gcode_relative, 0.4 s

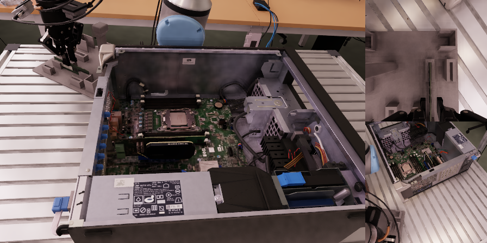R 94 -329 55, 0 0 -100, 83 -56 0, 20. Camera 766 -97 483, -69 12 -71, 9 99 8

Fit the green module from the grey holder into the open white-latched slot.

G91 G1 X-0.1 Y0.1 Z-6.4 A0.0 B0.0 C0.0 S20.0
